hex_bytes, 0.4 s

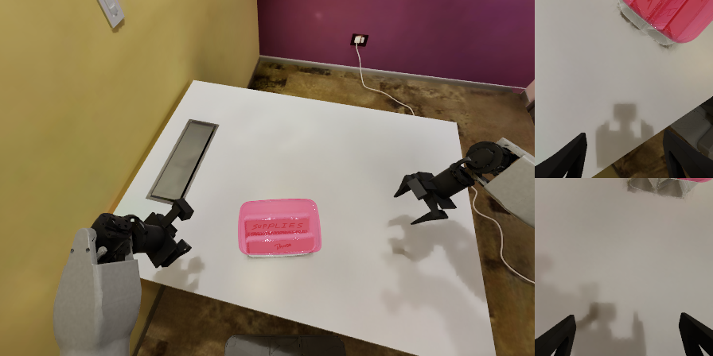R 361 637 299, -48 87 -14, -28 0 96, 79. L -222 630 211, 30 91 27, 66 0 -75, 59. Base. Head 0 58. Camera 838, -1 85 53, 100 1 0

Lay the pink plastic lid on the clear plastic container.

done
